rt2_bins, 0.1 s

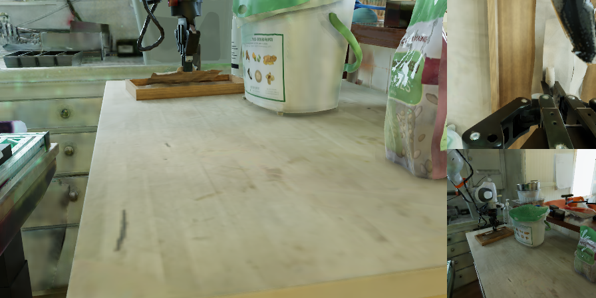R 406 298 61, -1 -3 -100, -27 96 -2, 9. Camera 401 -794 188, 8 95 -29, 100 -8 0

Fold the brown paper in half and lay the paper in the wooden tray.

0 129 126 126 128 128 128 254
